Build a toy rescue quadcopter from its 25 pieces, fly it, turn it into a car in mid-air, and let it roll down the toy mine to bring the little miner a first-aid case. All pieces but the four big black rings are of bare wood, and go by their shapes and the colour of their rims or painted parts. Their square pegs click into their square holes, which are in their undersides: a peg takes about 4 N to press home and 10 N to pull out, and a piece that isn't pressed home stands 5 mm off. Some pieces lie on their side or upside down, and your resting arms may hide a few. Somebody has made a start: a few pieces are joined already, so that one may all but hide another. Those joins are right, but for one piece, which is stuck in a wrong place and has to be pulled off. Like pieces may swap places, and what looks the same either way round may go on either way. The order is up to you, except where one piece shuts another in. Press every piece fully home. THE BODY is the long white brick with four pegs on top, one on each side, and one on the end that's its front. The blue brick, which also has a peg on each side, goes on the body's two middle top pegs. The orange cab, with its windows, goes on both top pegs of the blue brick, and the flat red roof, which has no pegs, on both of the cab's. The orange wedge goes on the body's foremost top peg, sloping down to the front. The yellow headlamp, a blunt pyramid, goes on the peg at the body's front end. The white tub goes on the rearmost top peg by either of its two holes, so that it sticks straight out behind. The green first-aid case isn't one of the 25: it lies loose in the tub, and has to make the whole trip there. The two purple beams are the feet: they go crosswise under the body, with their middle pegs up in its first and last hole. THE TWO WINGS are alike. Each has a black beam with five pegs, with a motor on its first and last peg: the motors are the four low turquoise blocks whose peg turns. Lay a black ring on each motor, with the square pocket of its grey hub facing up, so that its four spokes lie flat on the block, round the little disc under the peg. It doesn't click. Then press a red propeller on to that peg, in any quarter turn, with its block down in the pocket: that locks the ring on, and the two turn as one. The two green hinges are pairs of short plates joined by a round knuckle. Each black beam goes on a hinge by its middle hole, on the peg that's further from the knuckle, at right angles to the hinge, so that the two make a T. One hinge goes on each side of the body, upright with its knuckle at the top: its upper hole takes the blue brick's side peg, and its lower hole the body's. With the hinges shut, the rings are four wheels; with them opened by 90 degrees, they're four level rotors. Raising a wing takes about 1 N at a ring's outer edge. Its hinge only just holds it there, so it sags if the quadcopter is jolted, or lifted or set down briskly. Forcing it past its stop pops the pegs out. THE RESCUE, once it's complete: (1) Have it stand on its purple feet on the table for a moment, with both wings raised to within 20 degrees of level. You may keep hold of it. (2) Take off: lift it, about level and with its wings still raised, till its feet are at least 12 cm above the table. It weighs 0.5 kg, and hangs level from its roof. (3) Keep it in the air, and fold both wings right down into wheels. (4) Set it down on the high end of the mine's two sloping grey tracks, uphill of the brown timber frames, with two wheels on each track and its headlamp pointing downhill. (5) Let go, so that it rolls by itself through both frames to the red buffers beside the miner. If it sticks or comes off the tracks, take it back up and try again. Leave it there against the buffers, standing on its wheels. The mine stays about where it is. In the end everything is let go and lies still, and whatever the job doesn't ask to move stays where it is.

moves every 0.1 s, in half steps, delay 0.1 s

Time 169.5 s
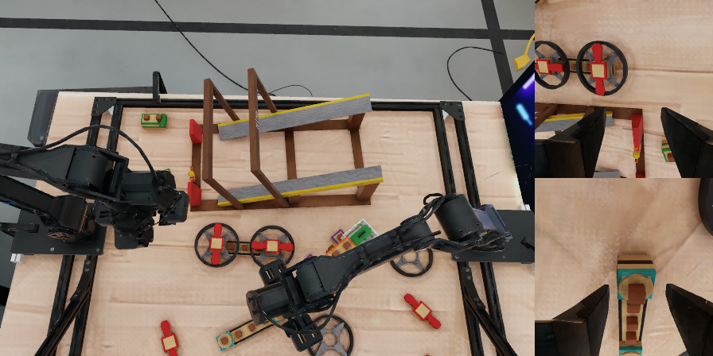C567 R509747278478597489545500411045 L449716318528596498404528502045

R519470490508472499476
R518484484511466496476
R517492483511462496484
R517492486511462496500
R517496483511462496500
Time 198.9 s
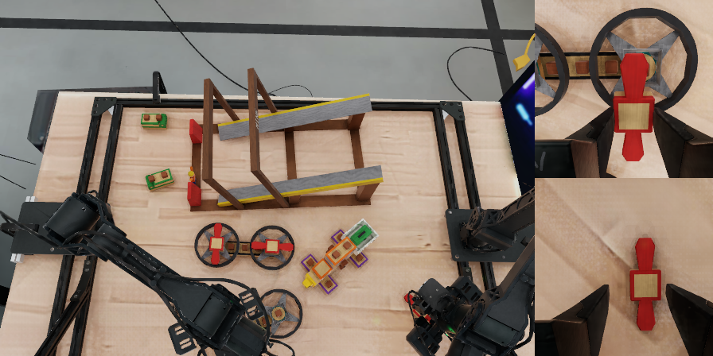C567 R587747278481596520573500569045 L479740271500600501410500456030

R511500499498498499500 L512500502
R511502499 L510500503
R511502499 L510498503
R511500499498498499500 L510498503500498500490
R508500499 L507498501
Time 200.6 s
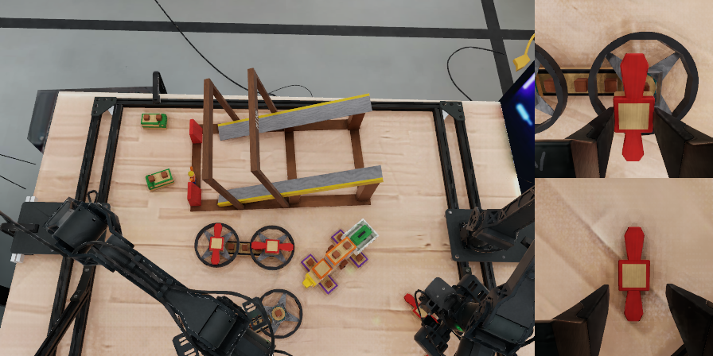C567 R590748278482597518571500570045 L480743266500600501411500455031

L499504489
L499502489
L498502490
L498502490
L499502494
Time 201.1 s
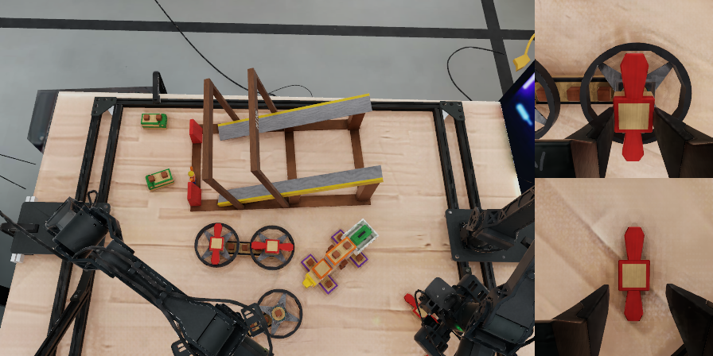C567 R590748278482597518571500570045 L479744264500600501411500455031

hold
hold
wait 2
L500504500
L498508499
L497510500503500500490
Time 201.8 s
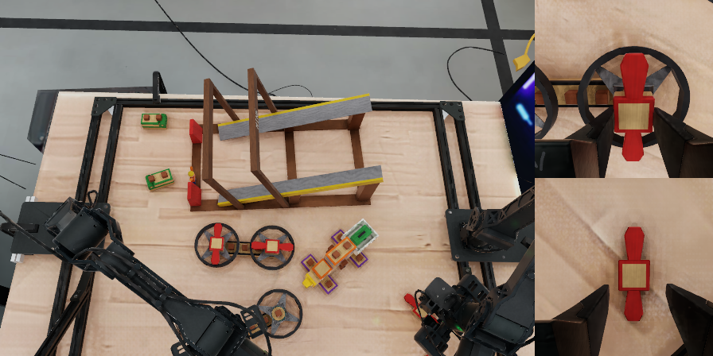C567 R590748278482597518571500570045 L479745263500600501411500455031

L497512500
L499510502
L499512502
L499506502
hold
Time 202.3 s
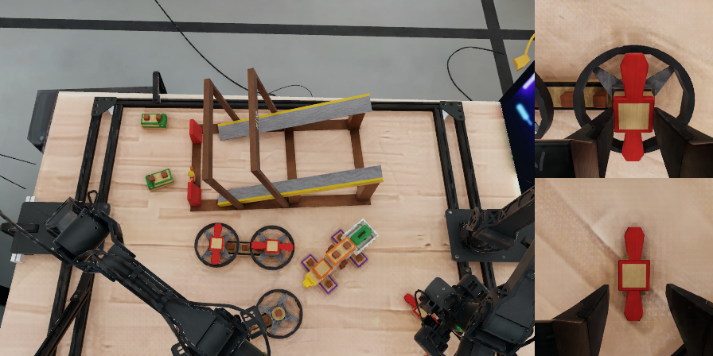C567 R590748278482597518571500570045 L479747264500600502411501455031

hold
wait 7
L499508502
L499514502
L499516502
L496510502
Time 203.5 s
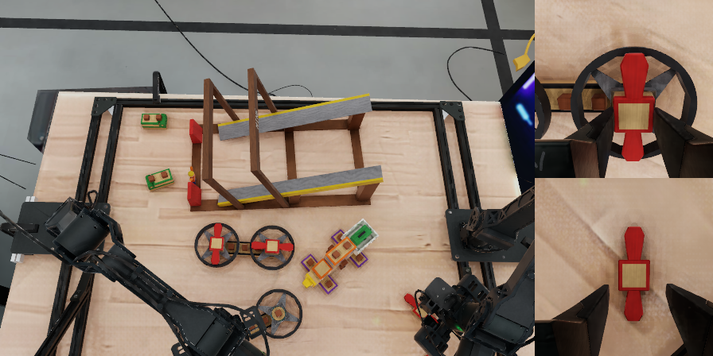C567 R590748278482597518571500570045 L479748264501600501411502455031

L499508502
L501498498
L504486498
L503490500
L503496500
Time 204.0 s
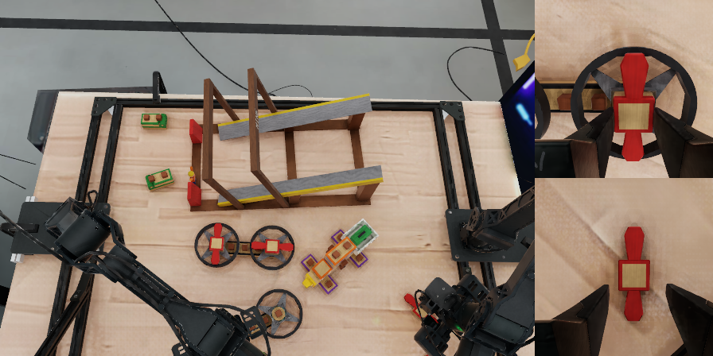C567 R590748278482597518571500570045 L479747264500600502411501455031

hold
hold
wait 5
R497516500 L500498500500500500516
R495532503 L500498500500500500516
R494542508 L498484499500500500513
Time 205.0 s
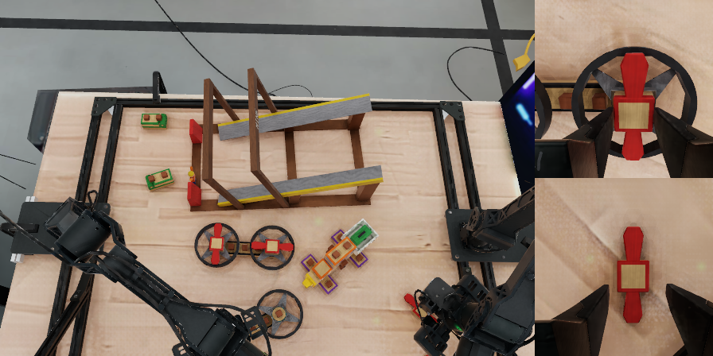C567 R590750279482597518572500570045 L479747263500600502411501455043

R494540508499502502500 L500468500
R496524505 L485452511497498497500
R499508502 L470446527497498495500
L477464525
R500500503501500498468 L469474529497496495500
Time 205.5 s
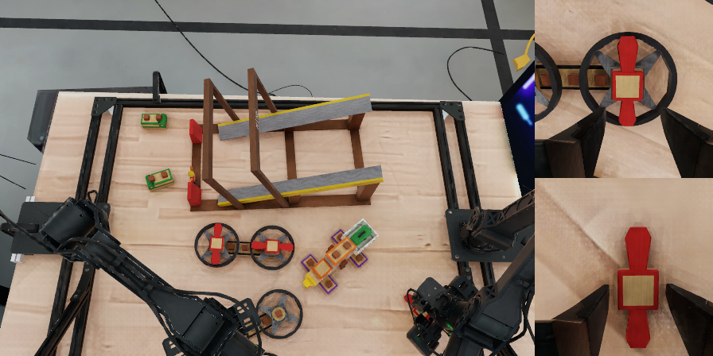C567 R589755280482597518572501569045 L476736266503600500411503454045

R500500500500500500468 L458476541495494493500
R500500500500500500478 L449472549495494491500
R501500498500498500484 L467484530497496495500
R497486503501498498484 L469482529497498495500
R496470502501498498484 L460476539496496492500
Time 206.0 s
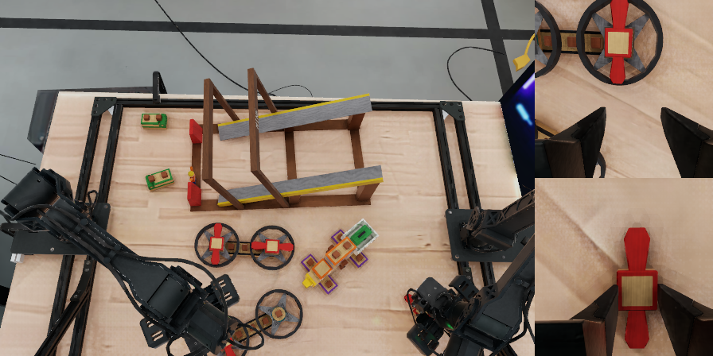C567 R589755279482597517572501570030 L467731275509600496413506451045

R494462501 L452472549495494488500
R497474497 L467486530497496495500
R480482499498492496490 L470484530497496495500
R462482502498482493490 L461476538495496493500
R451476503498478493490 L451472547495496491500
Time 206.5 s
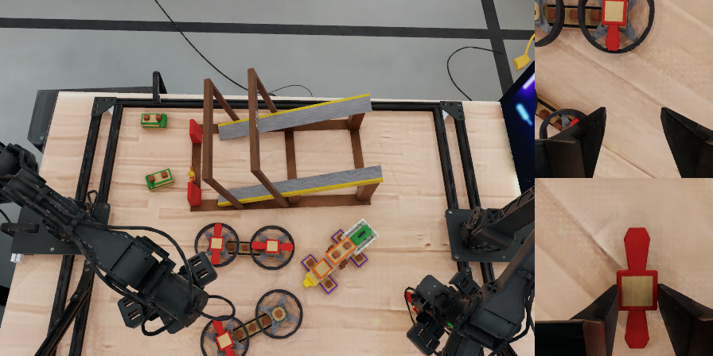C567 R584748280484597516568499574030 L457724284517598492416510447045

R470486501498486496490 L469484529497498495500
R469486503498486496490 L467484530497496495500
R458482504499480494490 L458478538494496492500
R445478504498474493490 L451472547493494489500
R466486500498484496490 L469484529497496495500
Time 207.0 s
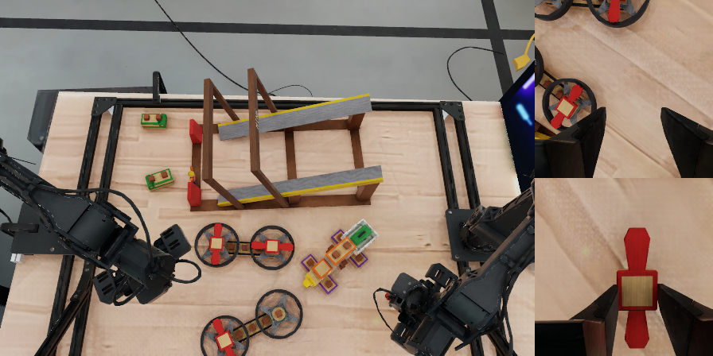C567 R574744281487598513554497584030 L448718293525596488419514443045

R467486502497484497490 L469484529498496493500
R459482502498480496490 L458476538496496492500
R445478504498476496490 L449472549495496491500
R467488502498484499490 L467484530497498495500
R462484502497482500490 L490496510
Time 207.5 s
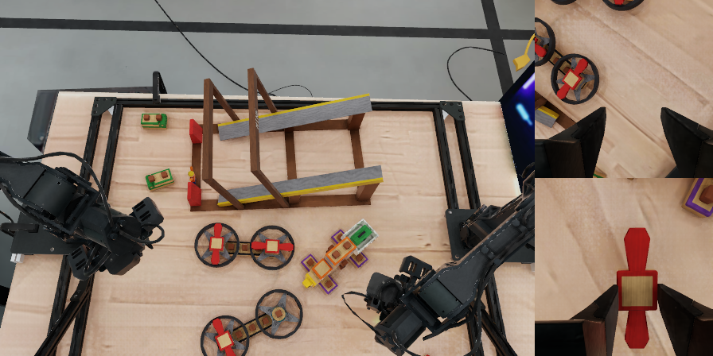C567 R564740281488599508541497591030 L438712302531594486422517440045

R446478502498474499490
R448480504498476499490
R447484505497474500490
R438484503496470502490
R451488503499476502490
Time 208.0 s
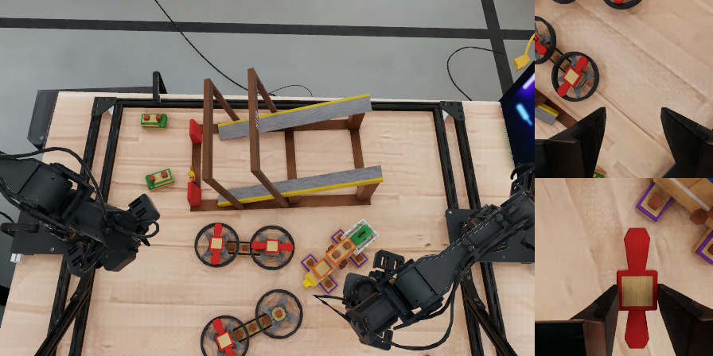C567 R551736282487599503521500598030 L438712302531594486422517440045

R449494502497476503490
R438496503497470503490
R448496504497476503490
R449500502499476504490
R439504502498472506490
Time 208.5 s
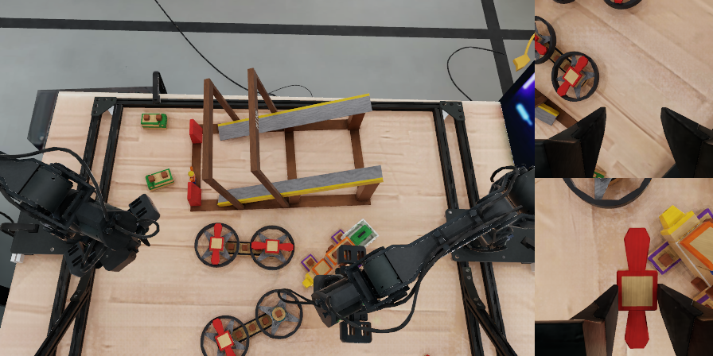C567 R539736283485599498501502600030 L438712302531594486422517440045

R451502503499476504490
R451504503499476504490
R439504502501472506490
R451502503501478506490
R455504501501478506490
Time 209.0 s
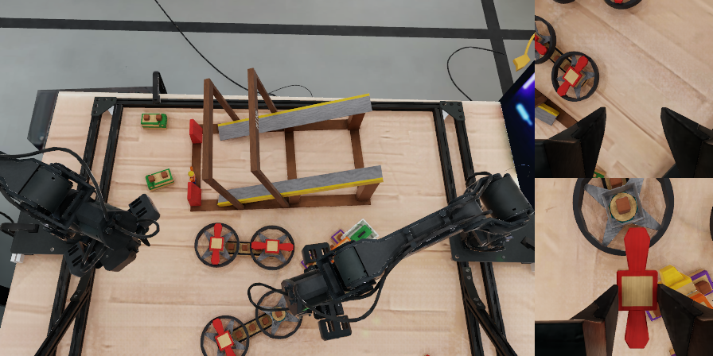C567 R524737284482598493478503597030 L438712302531594486422517440045

R452504502499478507490
R449504505499476507490
R470500501501486506490
R477500499502488504490
R476502501502488504490
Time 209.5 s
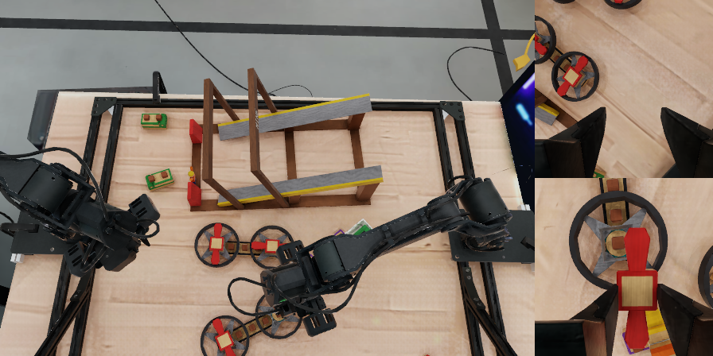C567 R516738284480597490464502593030 L438712302531594486422517440045

R474502500500488503490
R479502501500492503490
R484500500500492503490
R489500501500494503490
R489500501500494503490
